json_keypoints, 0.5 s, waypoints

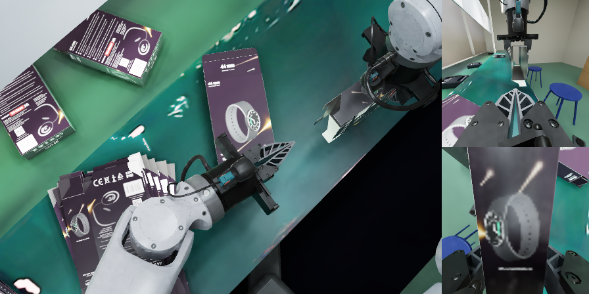R 219 -406 119, 0 0 -100, 99 -16 0, 41. L 258 -229 101, -15 -97 -20, -99 16 0, 0. Camera 171 9 983, 18 -18 -97, -70 -71 0
{"right": {"points": [219.7, -406.3, 238.8, 189.1, -400.8, 118.9, 249.5, -410.8, 118.7]}, "left": {"points": [276.3, -112.5, 125.4, 248.1, -227.0, 101.0, 267.9, -230.1, 101.0]}}

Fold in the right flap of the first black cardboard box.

{"right": {"points": [224.6, -399.9, 259.1, 214.9, -398.3, 139.1, 234.6, -401.6, 139.1]}, "left": {"points": [272.9, -123.3, 120.3, 244.5, -237.8, 96.1, 264.3, -241.0, 96.1]}}
